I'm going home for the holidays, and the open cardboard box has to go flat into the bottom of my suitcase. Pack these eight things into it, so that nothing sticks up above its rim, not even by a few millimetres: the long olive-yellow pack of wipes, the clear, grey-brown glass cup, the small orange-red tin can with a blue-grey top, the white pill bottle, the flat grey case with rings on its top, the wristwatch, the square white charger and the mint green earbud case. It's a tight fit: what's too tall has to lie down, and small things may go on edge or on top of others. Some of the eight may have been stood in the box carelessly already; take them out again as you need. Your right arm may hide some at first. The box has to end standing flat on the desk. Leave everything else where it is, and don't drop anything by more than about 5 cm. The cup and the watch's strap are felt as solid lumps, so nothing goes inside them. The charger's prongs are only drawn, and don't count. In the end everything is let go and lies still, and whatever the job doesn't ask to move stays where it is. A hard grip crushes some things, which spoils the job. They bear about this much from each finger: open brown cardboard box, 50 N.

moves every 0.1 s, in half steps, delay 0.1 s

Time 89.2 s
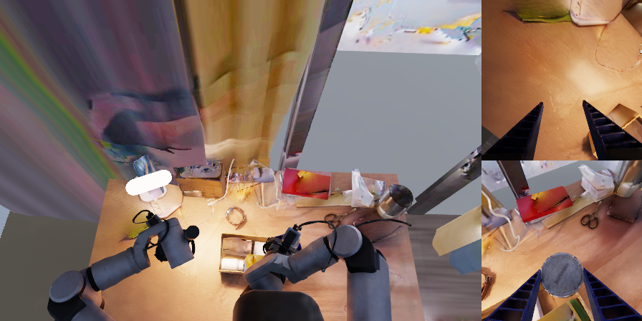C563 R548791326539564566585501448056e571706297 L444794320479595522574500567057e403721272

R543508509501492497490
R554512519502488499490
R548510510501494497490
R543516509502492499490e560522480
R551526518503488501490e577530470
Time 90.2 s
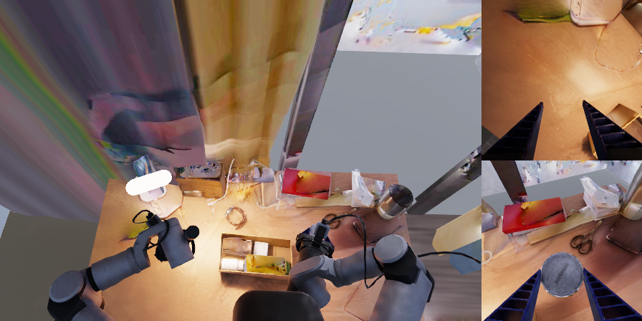C563 R571799334529561574593500463056e597708288 L444794320479595522574500567057e403721272

R533548515503490501490
R540540504
R524542502501496497490e527542467
R513550506502492499490e527554463
R519544493
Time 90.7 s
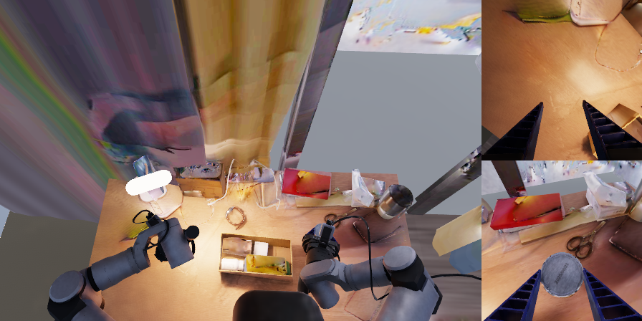C563 R576808337524559577596500470056e604715283 L444794320479595522574500567057e403721272

R510520497
R501514502e511526479
R502514499500500500526e516530472
R506510494500502500526
R503504498500500500522
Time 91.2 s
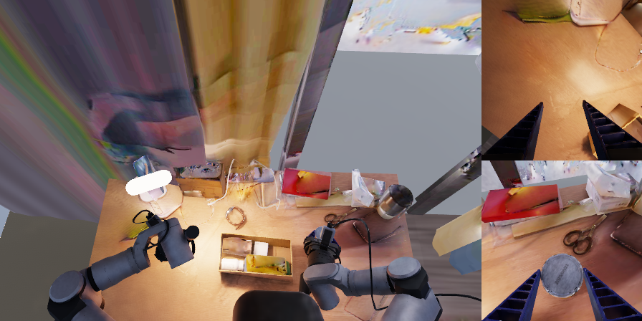C563 R577813337523559577596500471077e607720278 L444794320479595522574500567057e403721272

R502506496500500500505
R504498495484500505500
R503490493470502509500
R496468509470500511500e527444498
R490472506470498511500e521448496
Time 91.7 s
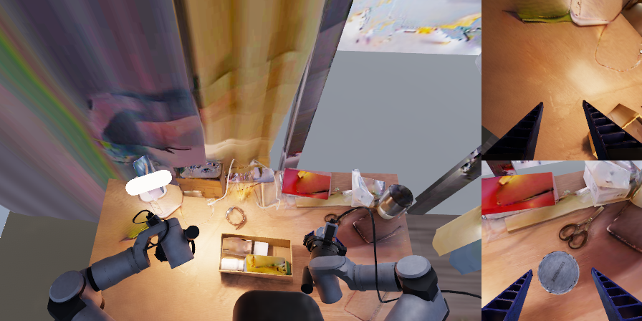C563 R578812336521573565596499471081e610714278 L444794320479595522574500567057e403721272

R496474505470500511500
R494472506470500511500
R502470511471502510500
R500472512471500510500
R503480512485500507500
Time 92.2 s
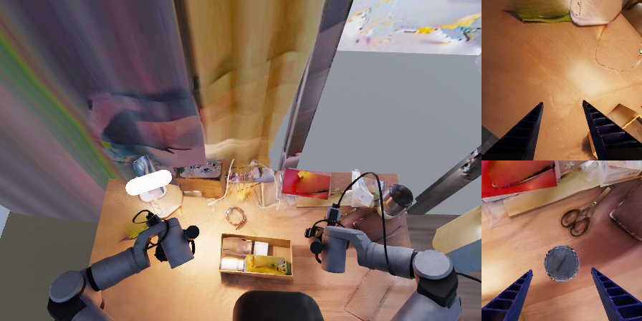C563 R577807334512591539596499472081e612702279 L444794320479595522574500567057e403721272

R504488514
R500500500
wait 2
L508502502501498497500e504504502
L531508505500492493500e515514510
L565518510501482486500e531528521
